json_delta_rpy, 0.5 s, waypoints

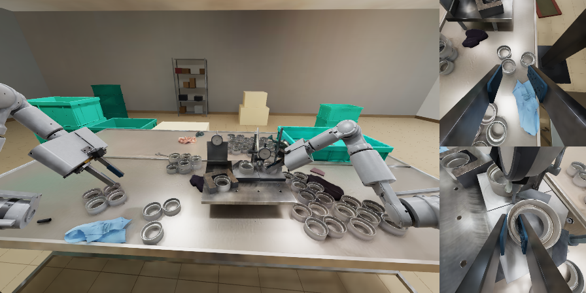R 617 -236 130, 27 65 -71, 92 -39 0, 15. L 450 346 203, 1 -62 -78, -100 -1 -1, 39. Base. Camera 48 1 512, 90 -1 -43, -1 -100 1

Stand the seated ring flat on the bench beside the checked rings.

{"right": {"position": {"x": -18.1, "y": -13.9, "z": 10.0}, "rotation": {"roll": 0.0, "pitch": 0.3, "yaw": -0.6}, "grip": 0.00}, "left": {"position": {"x": 0.7, "y": 0.2, "z": 0.3}}}
